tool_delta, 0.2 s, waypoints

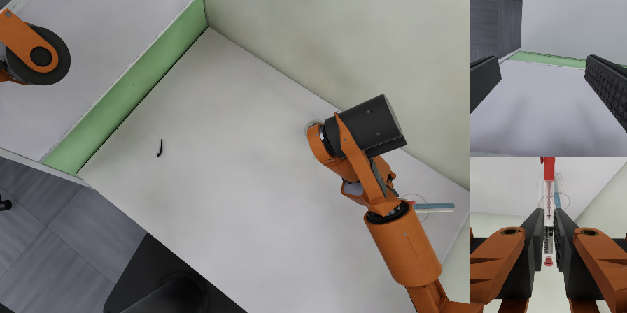R 320 615 82, 64 76 -12, 32 -13 94, 8. L -451 407 312, -3 100 0, 47 1 88, 72. Camera 807, 0 96 27, 100 0 0

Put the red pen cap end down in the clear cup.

R474518522502493482492 L500500500500500500500
